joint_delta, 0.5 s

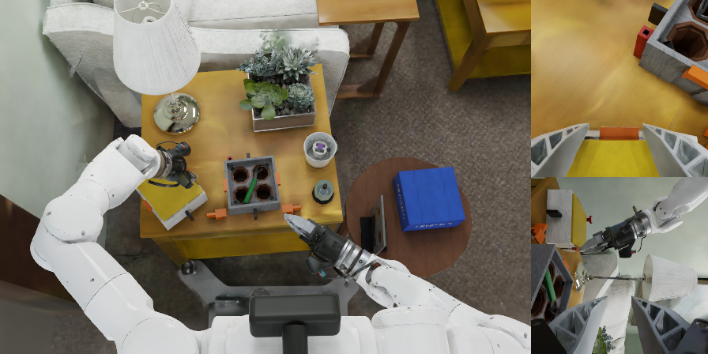R joints 88 36 -145 -96 -64 -4 -41, 338 -37 202, 60 80 0, 0 0 100, 29. L joints 3 -45 45 -66 -76 14 -28, 521 246 89, 26 -33 -91, -79 -61 0, 50. Camera -11 26 1423, 35 0 -94, -4 -100 -1

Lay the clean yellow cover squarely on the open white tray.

R500500500500500500500501 L511495500509498493501499
